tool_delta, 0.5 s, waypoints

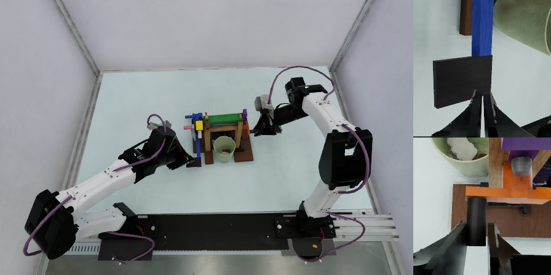R 154 806 488, -86 50 -7, -7 1 100, 13. L -83 842 403, 45 71 55, 78 -61 15, 0. Camera 961, -2 87 50, 100 3 0

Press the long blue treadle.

R521510487499500498487
